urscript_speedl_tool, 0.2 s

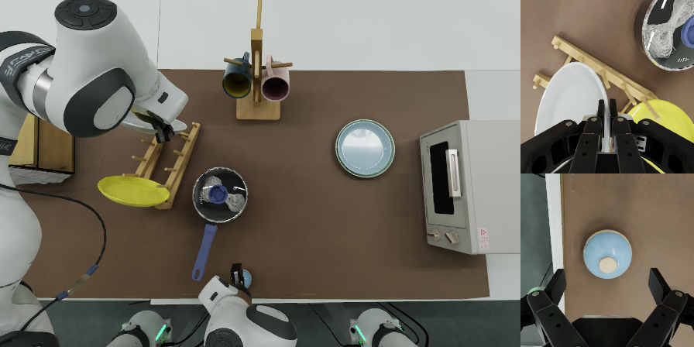R -58 816 -253, 0 100 0, -10 0 100, 88. L -230 627 179, -5 99 -16, 26 -14 -96, 8. Camera 879, 0 99 11, 100 0 0

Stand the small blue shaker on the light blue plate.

speedl(in_tool([0.000, -0.001, 0.060, 0.00, 0.00, 0.00]), a=5) # right
rq_move(0) # right
speedl(in_tool([0.002, 0.000, 0.001, -0.01, 0.01, 0.01]), a=5) # left
rq_move(255) # left
